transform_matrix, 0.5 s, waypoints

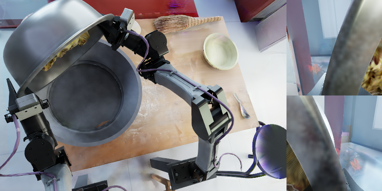R 541 87 288, 54 82 20, 83 -56 5, 18. L 370 325 298, 93 25 26, 28 -95 -11, 18. Camera 177 174 860, 18 -29 -94, -20 -95 25
right matrix: -0.154 0.826 0.543 0.541 -0.138 -0.562 0.816 0.087 0.978 0.051 0.200 0.288; gripper: 0.018
left matrix: -0.226 0.281 0.933 0.370 -0.173 -0.954 0.245 0.325 0.959 -0.106 0.264 0.298; gripper: 0.018

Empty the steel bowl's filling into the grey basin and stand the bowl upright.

right matrix: -0.301 0.808 0.507 0.532 -0.218 -0.576 0.788 0.083 0.928 0.127 0.350 0.300; gripper: 0.000
left matrix: -0.307 0.304 0.902 0.359 -0.238 -0.942 0.236 0.319 0.922 -0.142 0.361 0.306; gripper: 0.000
